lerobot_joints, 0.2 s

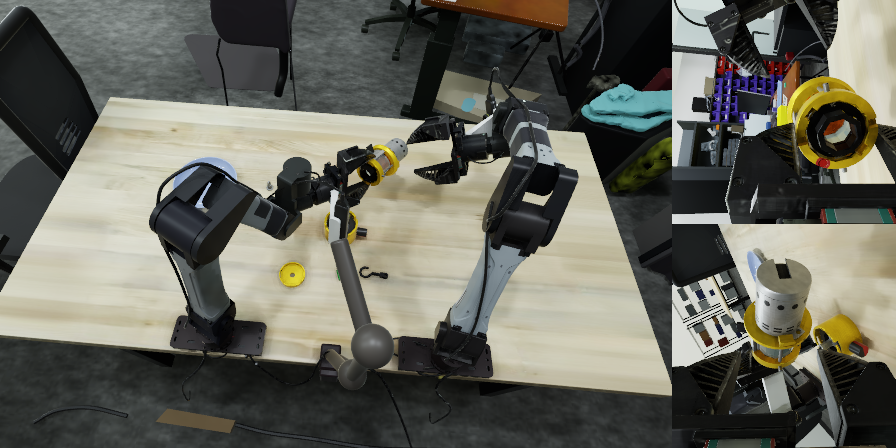R joints -12 120 104 -79 -63 9, 416 -161 186, 14 88 -45, -31 -39 -86, 74. L joints -29 102 37 59 27 85, 375 -54 159, 56 -82 -10, -17 1 -99, 72. Camera -170 -8 846, 50 3 -87, 9 -100 2
{"right_j1.pos": -11.8, "right_j2.pos": 120.2, "right_j3.pos": 103.9, "right_j4.pos": -78.8, "right_j5.pos": -62.9, "right_j6.pos": 8.9, "right_grip.pos": 79, "left_j1.pos": -28.8, "left_j2.pos": 101.7, "left_j3.pos": 36.8, "left_j4.pos": 58.6, "left_j5.pos": 27.3, "left_j6.pos": 85.3, "left_grip.pos": 77}

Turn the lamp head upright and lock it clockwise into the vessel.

{"right_j1.pos": -10.5, "right_j2.pos": 119.6, "right_j3.pos": 102.8, "right_j4.pos": -77.6, "right_j5.pos": -64.2, "right_j6.pos": 11.6, "right_grip.pos": 79, "left_j1.pos": -28.2, "left_j2.pos": 102.0, "left_j3.pos": 34.6, "left_j4.pos": 61.9, "left_j5.pos": 29.9, "left_j6.pos": 87.4, "left_grip.pos": 32}
